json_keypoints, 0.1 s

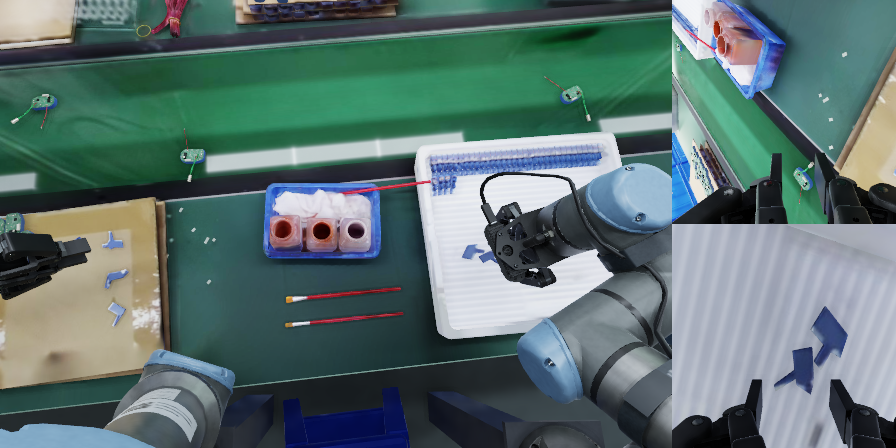R 358 -242 50, 1 7 -100, 94 34 3, 48. L 339 415 194, 40 -66 -64, -33 55 -77, 24. Camera 213 61 756, 28 -1 -96, -1 -100 1
{"right": {"points": [357.1, -250.5, 170.1, 326.0, -253.2, 49.4, 389.5, -230.0, 51.5]}, "left": {"points": [291.2, 494.5, 270.8, 331.4, 427.5, 177.1, 345.9, 403.3, 211.0]}}

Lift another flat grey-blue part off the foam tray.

{"right": {"points": [359.7, -245.5, 164.1, 329.0, -260.4, 44.2, 390.2, -231.3, 44.0]}, "left": {"points": [291.4, 494.7, 270.7, 331.4, 427.7, 176.8, 346.0, 403.3, 211.0]}}
